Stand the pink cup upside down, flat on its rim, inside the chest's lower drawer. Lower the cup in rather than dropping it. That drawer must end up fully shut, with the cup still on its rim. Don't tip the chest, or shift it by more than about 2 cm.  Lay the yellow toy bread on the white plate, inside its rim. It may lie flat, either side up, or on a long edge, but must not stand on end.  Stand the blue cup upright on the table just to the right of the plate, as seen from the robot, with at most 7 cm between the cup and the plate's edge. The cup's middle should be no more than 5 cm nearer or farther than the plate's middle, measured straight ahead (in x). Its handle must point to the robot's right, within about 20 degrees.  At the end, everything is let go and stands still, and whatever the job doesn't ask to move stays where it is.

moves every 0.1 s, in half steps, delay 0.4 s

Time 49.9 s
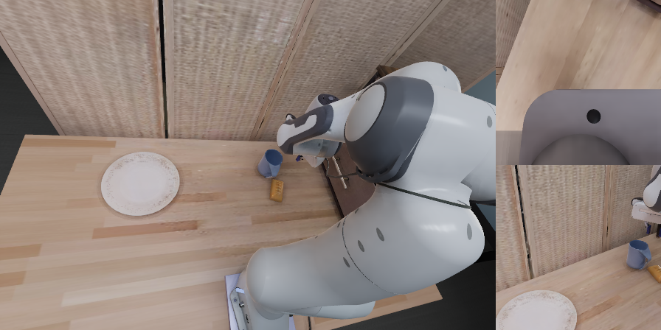C555 R591666377513599509559500419037e567536288

R458504514494486507500
R476502510497492503500
R487508506497494503500
R485508505497492503500
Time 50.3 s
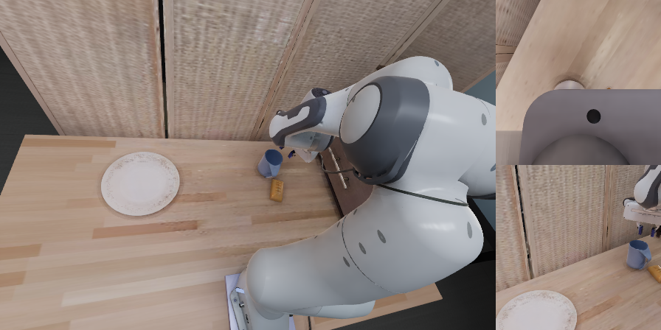C555 R582666379507600506567500426037e566536289

R482508508497492503500
R483506507496494502500
R487506506496494502500
R487506506497494503500
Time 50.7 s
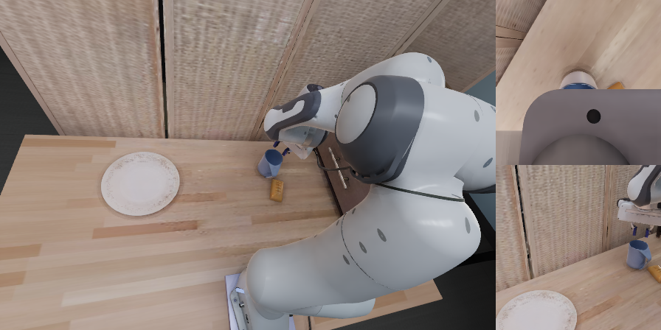C555 R577667380503600504572500431037e565537290

R488506507497494503500
R492506506
R495504504
R499504503
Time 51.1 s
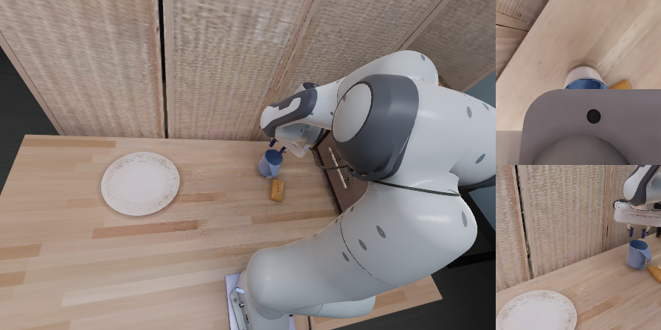C555 R573667381502600501575500434037e564537292

hold
hold
hold
hold
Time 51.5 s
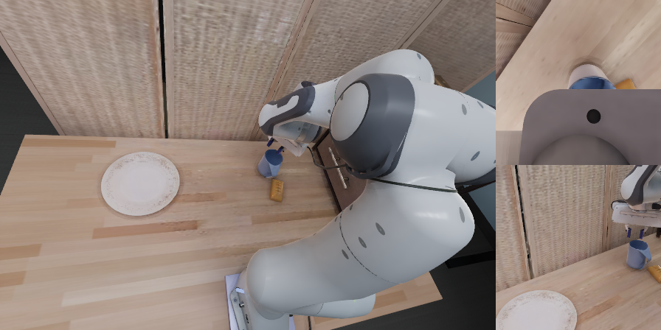C555 R571668381500600500577500436037e564538293

R485512506
R469522509
R473534507
R491534504
R509522501
R504518500
R500516500
R498520501
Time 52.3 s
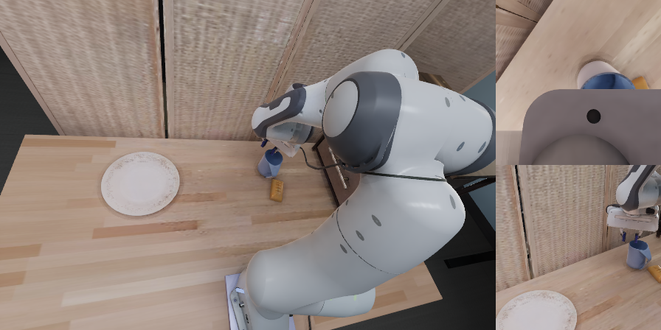C555 R567673382500600500577500436037e563540297

R498514501
R501510502
R501512502
R501516502
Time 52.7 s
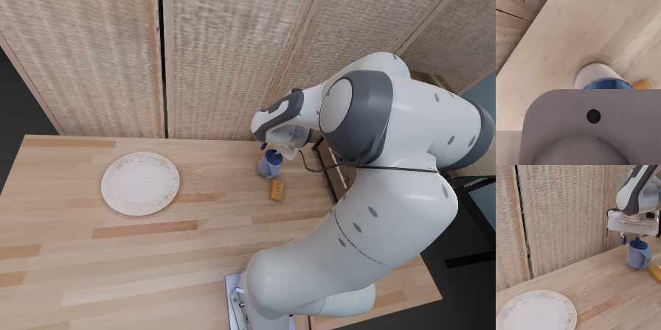C555 R568677382500600500577500436037e563541300

R500514500
R500506500
hold
hold
